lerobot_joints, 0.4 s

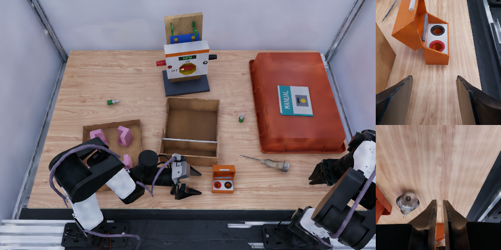R joints -38 76 47 -63 -5 51, 159 -378 66, 3 9 -100, -100 0 -3, 9. L joints -46 101 15 70 42 11, 155 -8 43, 1 -98 -21, -100 -1 0, 57. Camera -164 10 947, 51 2 -86, 1 -100 -1
{"right_j1.pos": -38.5, "right_j2.pos": 75.6, "right_j3.pos": 46.6, "right_j4.pos": -62.7, "right_j5.pos": -5.5, "right_j6.pos": 50.9, "right_grip.pos": 10, "left_j1.pos": -46.1, "left_j2.pos": 101.2, "left_j3.pos": 15.0, "left_j4.pos": 70.1, "left_j5.pos": 42.4, "left_j6.pos": 11.3, "left_grip.pos": 66}

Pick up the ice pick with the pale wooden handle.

{"right_j1.pos": -30.9, "right_j2.pos": 77.7, "right_j3.pos": 48.7, "right_j4.pos": -61.6, "right_j5.pos": -3.3, "right_j6.pos": 35.1, "right_grip.pos": 16, "left_j1.pos": -46.1, "left_j2.pos": 101.2, "left_j3.pos": 15.0, "left_j4.pos": 70.1, "left_j5.pos": 42.4, "left_j6.pos": 11.3, "left_grip.pos": 67}
